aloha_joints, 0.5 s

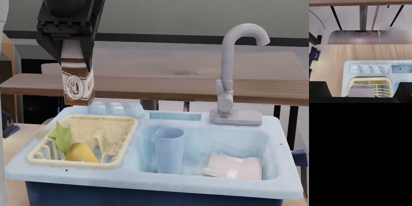R joints 8 101 95 -46 6 7, 435 50 190, 63 -1 -78, -1 -100 0, 34. Camera -219 -170 361, 93 13 -33, 14 -99 0
[0.139, 1.760, 1.665, -0.801, 0.097, 0.119, 0.46]

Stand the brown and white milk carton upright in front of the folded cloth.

[0.079, 1.715, 1.624, -0.790, 0.056, 0.073, 0.00]
